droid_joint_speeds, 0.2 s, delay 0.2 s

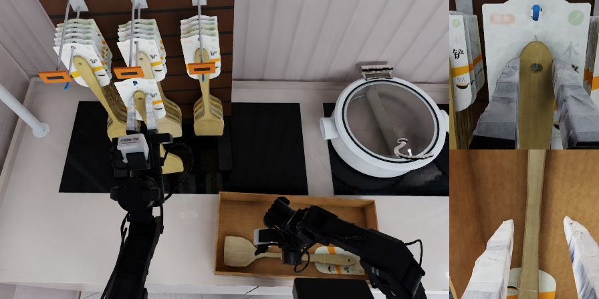R joints 55 126 -103 59 3 -33, 218 3 62, -10 14 -99, 99 -3 -11, 41. L joints -3 84 -66 -49 10 3, 420 335 490, 91 13 40, 14 -99 1, 25. Camera 72 161 1042, 42 2 -91, 3 -100 0

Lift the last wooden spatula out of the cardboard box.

[0.01, 0.02, 0.41, -0.43, 0.00, 0.01, 0.60, 0.02, 0.12, -0.01, -0.12, -0.02, -0.01, 0.58]
